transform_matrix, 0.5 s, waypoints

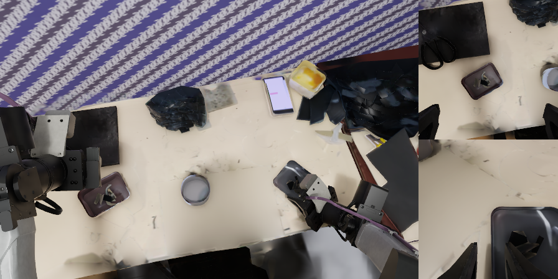R 263 -203 45, 55 62 -56, 75 -66 -1, 23. L 268 278 304, 48 0 -88, 1 -100 0, 90. Camera 62 27 875, 40 -1 -92, -1 -100 0
right matrix: 0.380 0.747 0.545 0.263 0.415 -0.664 0.622 -0.203 0.827 -0.010 -0.562 0.045; gripper: 0.023
left matrix: 0.878 0.009 0.478 0.268 0.010 -1.000 0.000 0.278 0.478 0.004 -0.878 0.304; gripper: 0.090

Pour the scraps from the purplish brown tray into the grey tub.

right matrix: 0.372 0.747 0.550 0.262 0.422 -0.665 0.617 -0.206 0.827 0.002 -0.563 0.031
